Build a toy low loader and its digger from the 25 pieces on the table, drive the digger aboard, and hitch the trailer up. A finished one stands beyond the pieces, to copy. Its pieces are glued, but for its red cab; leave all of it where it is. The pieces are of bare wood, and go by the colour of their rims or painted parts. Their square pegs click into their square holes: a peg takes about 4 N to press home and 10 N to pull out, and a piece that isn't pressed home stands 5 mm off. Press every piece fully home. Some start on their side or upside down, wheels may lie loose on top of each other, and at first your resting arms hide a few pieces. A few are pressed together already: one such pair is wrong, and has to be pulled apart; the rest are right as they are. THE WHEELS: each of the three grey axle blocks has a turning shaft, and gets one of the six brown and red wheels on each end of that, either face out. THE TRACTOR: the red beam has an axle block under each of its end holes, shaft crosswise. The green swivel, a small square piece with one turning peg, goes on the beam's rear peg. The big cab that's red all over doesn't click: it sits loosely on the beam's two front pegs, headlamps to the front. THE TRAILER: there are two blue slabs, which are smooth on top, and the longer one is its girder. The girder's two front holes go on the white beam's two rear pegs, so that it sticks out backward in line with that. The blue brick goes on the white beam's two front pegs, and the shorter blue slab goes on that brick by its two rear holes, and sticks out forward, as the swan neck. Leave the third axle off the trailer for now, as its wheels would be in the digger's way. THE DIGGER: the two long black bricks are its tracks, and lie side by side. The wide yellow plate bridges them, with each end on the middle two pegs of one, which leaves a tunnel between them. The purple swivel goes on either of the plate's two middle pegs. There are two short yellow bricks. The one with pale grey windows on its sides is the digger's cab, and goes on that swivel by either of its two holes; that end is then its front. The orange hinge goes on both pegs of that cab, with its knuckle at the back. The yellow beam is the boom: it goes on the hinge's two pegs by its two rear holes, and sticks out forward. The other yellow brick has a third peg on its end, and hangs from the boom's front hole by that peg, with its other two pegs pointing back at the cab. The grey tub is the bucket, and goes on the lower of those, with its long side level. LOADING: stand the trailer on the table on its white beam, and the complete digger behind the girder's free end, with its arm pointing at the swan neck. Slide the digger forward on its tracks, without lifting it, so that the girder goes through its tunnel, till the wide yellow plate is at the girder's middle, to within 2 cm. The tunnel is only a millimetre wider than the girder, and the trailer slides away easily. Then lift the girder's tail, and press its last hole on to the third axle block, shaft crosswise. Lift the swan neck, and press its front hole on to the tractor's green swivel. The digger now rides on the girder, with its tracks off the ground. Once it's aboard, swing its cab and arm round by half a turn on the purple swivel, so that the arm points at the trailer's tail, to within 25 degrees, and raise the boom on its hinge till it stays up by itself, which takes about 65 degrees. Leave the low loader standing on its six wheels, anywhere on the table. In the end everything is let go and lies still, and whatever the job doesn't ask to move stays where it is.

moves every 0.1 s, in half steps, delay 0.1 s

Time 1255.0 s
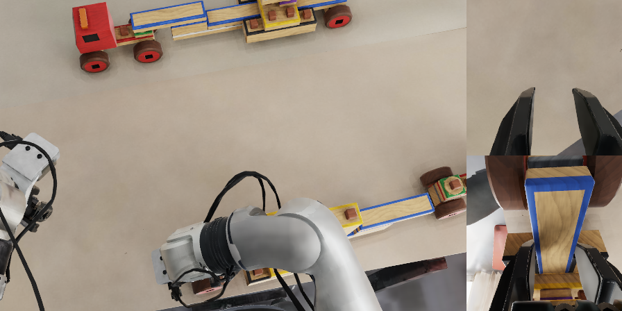C572 R501720284530595508477499597031e519649278 L431706300510599513582499443030e432653254

hold
R496498500
R494498499
R492500499
R492500499
R492500497
R492500497
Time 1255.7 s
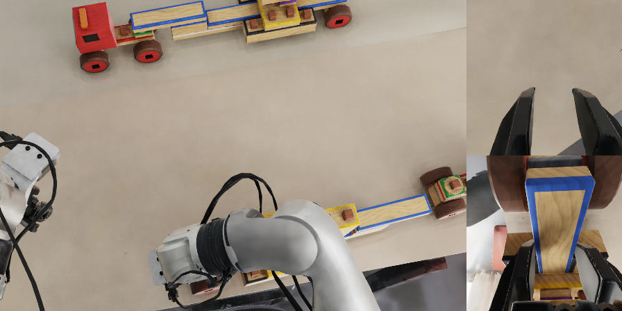C572 R500720284530595508477499597031e518649278 L431706300510599513582499443030e432653254

R494500499
hold
hold
hold
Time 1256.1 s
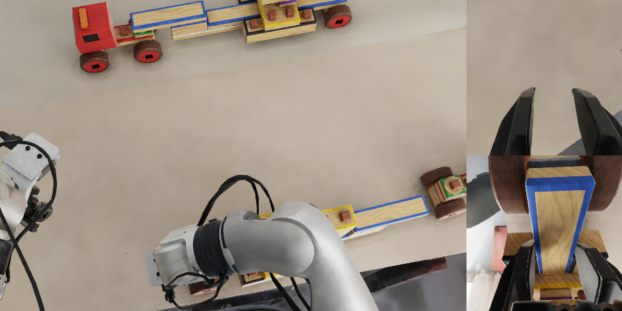C572 R499720283530595508477499597031e517649277 L431706300510599513582499443030e432653254

hold
R500504500
R500506500
R498506500
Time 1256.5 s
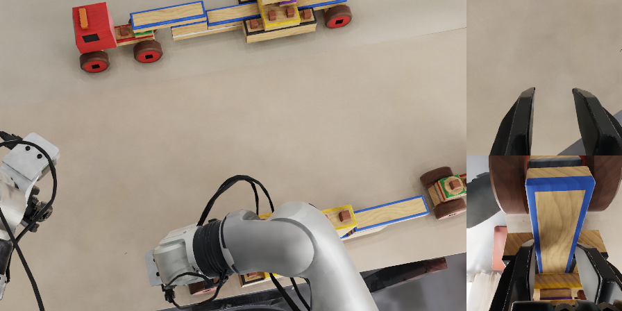C572 R499720283530595508477499597031e517649277 L431706300510599513582499443030e432653254

R500508500
R500510498
R502512498
R502514496
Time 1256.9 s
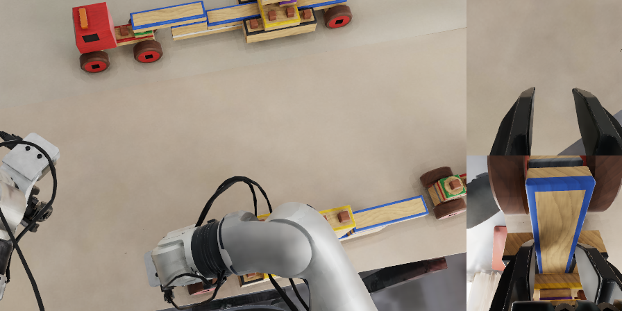C572 R498720283530595508477499597031e516650277 L431706300510599513582499443030e432653254

R502516496
R502518496
R503518494
R505514494
